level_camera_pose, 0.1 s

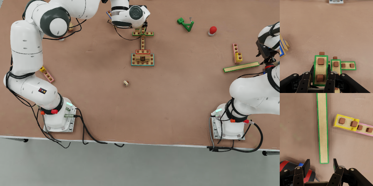R 786 1057 637, 0 100 1, -19 -1 98, 59. L -24 1030 888, 0 87 50, 100 1 -1, 32. Camera 1138, -1 93 36, 100 1 0
R697764409500600501481499598059 L494758472500587550600501499032

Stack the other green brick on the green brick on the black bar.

R697765410500600500479500598059 L493757472500587550600501498000
